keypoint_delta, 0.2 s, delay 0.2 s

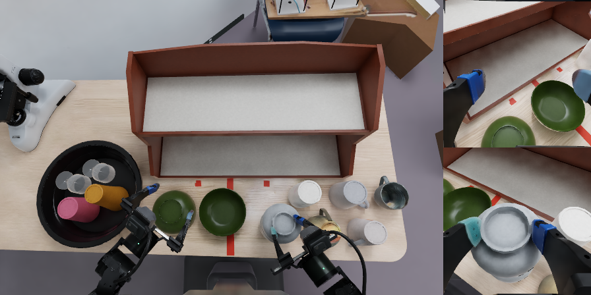R 115 672 1, -42 49 76, 87 0 49, 55. L -148 616 58, 53 34 78, 83 0 -56, 92. Camera 850, -5 96 28, 100 6 0

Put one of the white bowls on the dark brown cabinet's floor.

R473493531536490528465489487
